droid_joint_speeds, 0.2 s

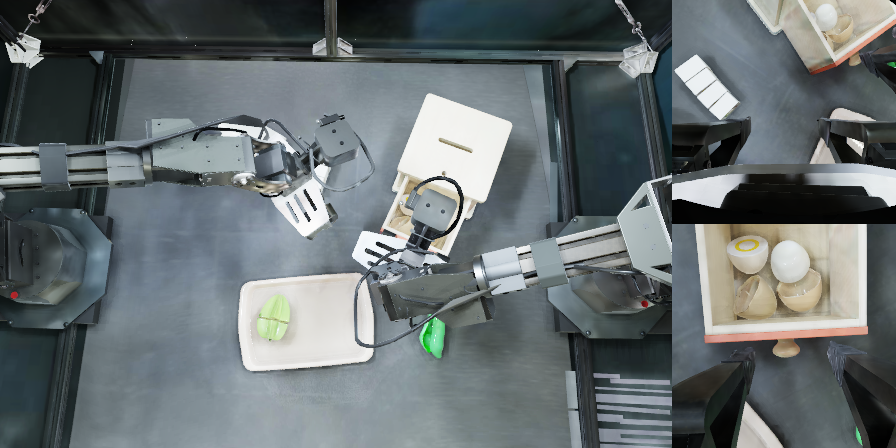R joints 11 11 16 -24 81 134, 22 -136 105, 44 -21 -87, -42 -91 1, 47. L joints 12 9 10 -2 47 -20, 86 12 140, 6 -39 -92, -86 -49 15, 60. Camera -141 -25 894, 25 1 -97, 2 -100 -1

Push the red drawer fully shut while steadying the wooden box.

[0.10, 0.15, -0.04, -0.10, 0.06, 0.14, 0.25, 0.24, 0.20, -0.22, -0.30, -0.16, 0.79, 0.00]
